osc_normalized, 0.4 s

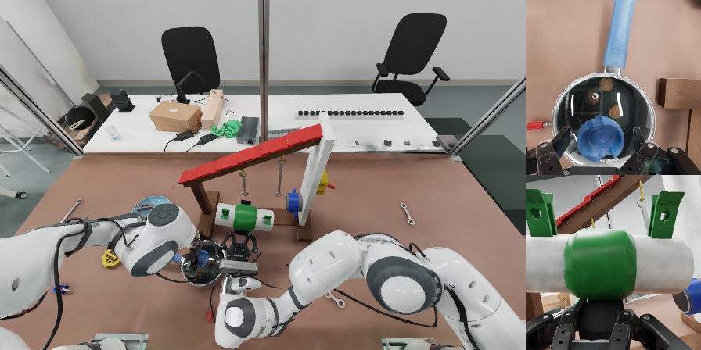R 403 82 205, 99 -7 15, -4 -97 -22, 40. L 310 242 135, 0 0 -100, 100 -1 0, 81. Camera 69 1 930, 63 0 -78, 0 -100 0

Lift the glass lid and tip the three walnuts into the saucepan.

[0.000, 0.000, 0.000, 0.000, 0.000, 0.000, 0.97, 0.000, 0.006, 0.089, 0.000, 0.000, 0.000, -0.91]
